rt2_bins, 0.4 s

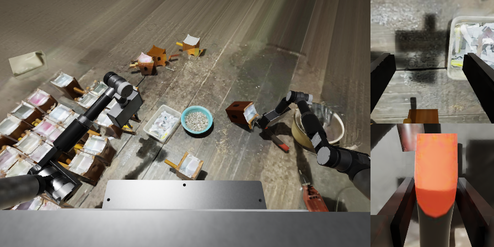R 642 -476 42, -1 0 -100, 51 -86 0, 26. L 568 249 226, -1 0 -100, 87 -50 0, 48. Base. Camera 149 -3 968, 49 0 -87, 0 -100 0

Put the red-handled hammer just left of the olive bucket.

0 127 129 112 129 129 128 255 128 128 128 128 128 128 107 128 128 128
